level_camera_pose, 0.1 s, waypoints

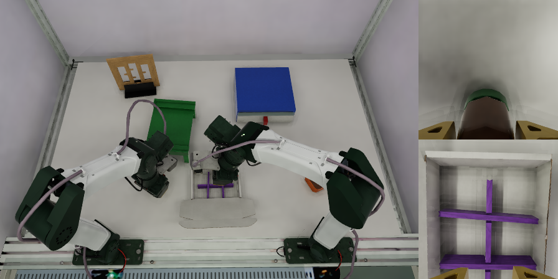R 12 852 365, -34 94 -1, -4 -1 100, 22. L -181 922 352, 0 100 1, 84 1 -55, 31. Camera 954, -1 87 50, 100 1 0
R503713341466594499496499600022 L455731338500600501584501445031

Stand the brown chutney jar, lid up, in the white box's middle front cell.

L455731338501600502584501445020
